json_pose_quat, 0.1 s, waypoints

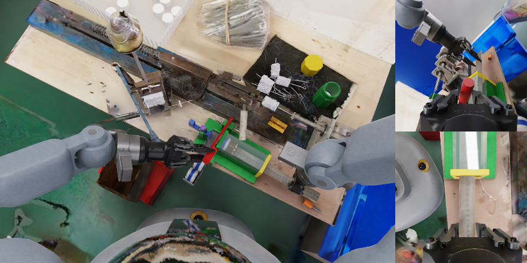R 248 -272 76, -1 -2 -100, 89 -45 0, 30. L 296 -26 172, 7 -95 -31, -60 20 -77, 26. Camera 116 -6 1044, 27 2 -96, 7 -100 0
{"right": {"position": [0.248, -0.272, 0.076], "rotation": [0.004, 0.852, 0.523, -0.009], "gripper": 0.030}, "left": {"position": [0.296, -0.026, 0.172], "rotation": [0.158, 0.276, -0.759, 0.568], "gripper": 0.026}}

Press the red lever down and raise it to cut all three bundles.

{"right": {"rotation": [0.005, 0.852, 0.523, -0.010], "gripper": 0.015}, "left": {"position": [0.308, -0.030, 0.194], "rotation": [0.180, 0.307, -0.743, 0.567], "gripper": 0.025}}
